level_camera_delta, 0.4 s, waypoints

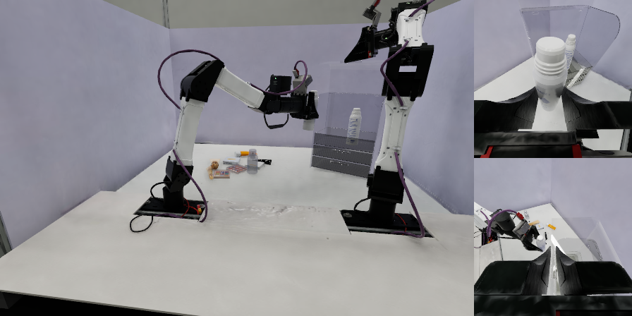R 403 -56 977, -79 17 59, 59 -7 80, 9. L 297 149 1002, 84 6 54, 54 0 -84, 44. Camera 403, 0 32 95, 100 0 0

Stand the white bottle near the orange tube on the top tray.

R499498499501498501491 L543473498506482494485
